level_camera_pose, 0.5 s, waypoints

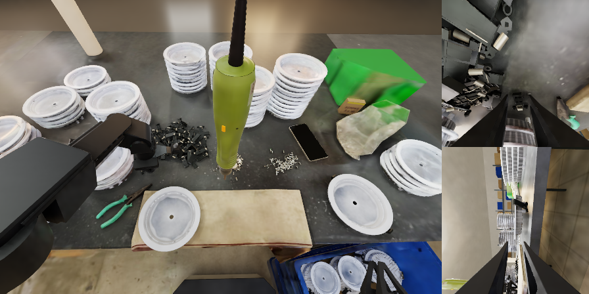R 401 503 -32, 19 0 98, 0 100 0, 25. L -241 526 255, -16 99 -4, 25 0 -97, 34. Camera 539, 1 84 54, 100 -1 0
R600626242519500598500600500025 L440632314484599496525500403034

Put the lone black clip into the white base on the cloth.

R600626242519499598501600500026 L440632314484599496525500403000
